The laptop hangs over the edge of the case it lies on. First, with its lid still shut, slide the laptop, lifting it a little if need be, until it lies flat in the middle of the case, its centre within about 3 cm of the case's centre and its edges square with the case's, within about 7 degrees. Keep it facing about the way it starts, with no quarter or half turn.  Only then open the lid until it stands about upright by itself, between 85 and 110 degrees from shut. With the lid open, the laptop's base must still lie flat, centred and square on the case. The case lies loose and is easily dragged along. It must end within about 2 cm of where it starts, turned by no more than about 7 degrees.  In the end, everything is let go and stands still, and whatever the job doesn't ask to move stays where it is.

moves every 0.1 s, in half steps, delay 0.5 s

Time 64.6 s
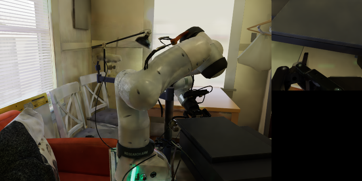C513 R586612504531551420407499463087e562514460

R493452485488502499500
R494472488492500501500
R496492492
R496504495
R498510496
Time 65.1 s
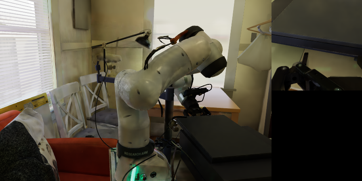C513 R586607503532548418407500463087e561513461

R500510497
R502508497
R504508498
R504508498
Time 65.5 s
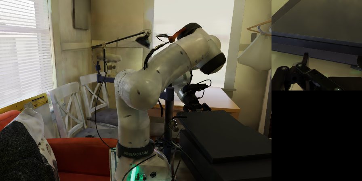C513 R585603502532545417407499463087e560510461

R504508498
R504508498
R506506499
R506504499
R507502500
R507502500
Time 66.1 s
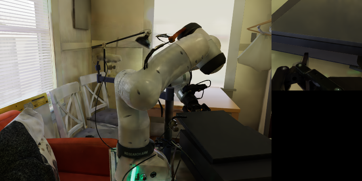C513 R584603502532545417407498463087e560511461

R507500500
R504498498495500496500
R498496496490498493500
R485494487486492492500
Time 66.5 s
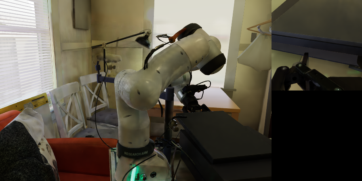C513 R584604502532545416407497463088e560511461

R472490477481488489500
R461488469478484486500
R454486465477480484500
R473484473479486485500
R496484485482492484500
R532482493488504486500
R558484498491512489500
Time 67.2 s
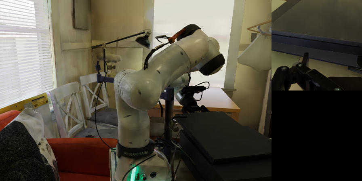C513 R582604500534541415408496462088e560512463

R580486498494518491500
R590490501495522494500
R592494502495522496500
R590496505496522499500
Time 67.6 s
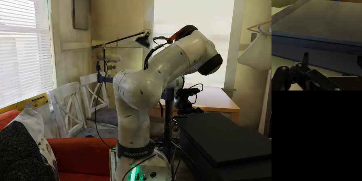C513 R579604497539531413409496458088e558513465

R587498506496520499500
R584496506496520499500
R552496510497510498500
R519494514495500496500
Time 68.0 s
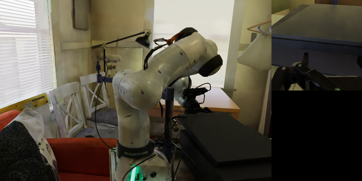C513 R588603495531529410406499467088e559514465

R480494508494488498500
R453490501494478498500
R434490489495472496500
R420486482496466495500
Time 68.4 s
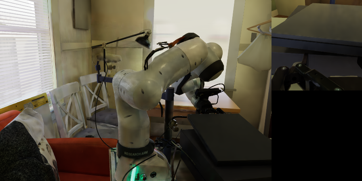C513 R600603494520530407402498479088e561519466

R418480473500464493500
R419478466502464494500
R422480461505464494500
R423482457505464494500
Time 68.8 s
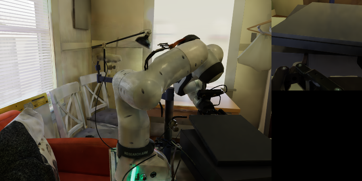C513 R599604493520529406402496478087e561520465

R452484468505476494500
R482486480505486494500
R523486492505500494500
R552488496505510496500
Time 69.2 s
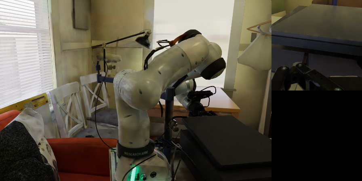C513 R589604490531526409406495466087e561515462

R551490497505510496500
R561490497502512497500
R559492500501512498500
R558494502501510498500
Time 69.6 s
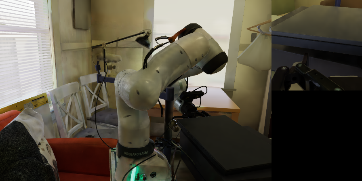C513 R583604486540526412409496458088e561510459

R543496506500506500500
R539498508500506500500
R533498509
R533498509500504500500
